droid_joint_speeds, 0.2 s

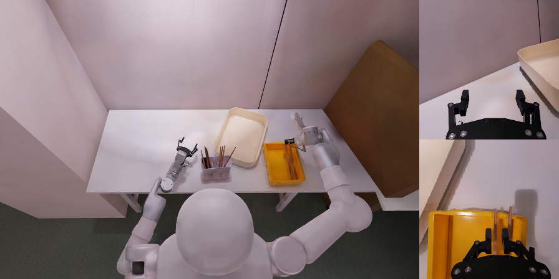R joints 93 59 -95 -67 96 61 -5, 581 -438 123, 46 3 -89, 7 -100 0, 15. L joints -13 23 26 -94 -11 2 -1, 588 97 137, 90 -43 8, -39 -88 -26, 69. Camera -81 16 1206, 54 -2 -84, -4 -100 0

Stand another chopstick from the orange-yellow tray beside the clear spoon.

[-0.22, -0.11, -0.08, 0.15, -0.08, -0.28, 0.11, 0.79, 0.00, 0.00, 0.00, 0.00, 0.00, 0.00, 0.00, 0.00]
